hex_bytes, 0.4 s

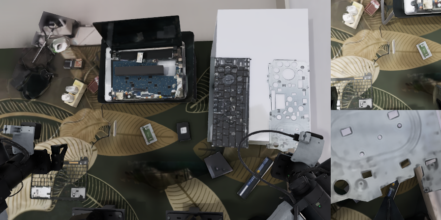R 251 710 -31, 12 93 36, 95 0 -30, 0. L -420 646 -3, 1 90 43, 100 1 -3, 98. Camera 1091, -12 98 15, 99 12 0

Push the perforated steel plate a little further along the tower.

89E7CA83C800800800FFF800800800800800800000
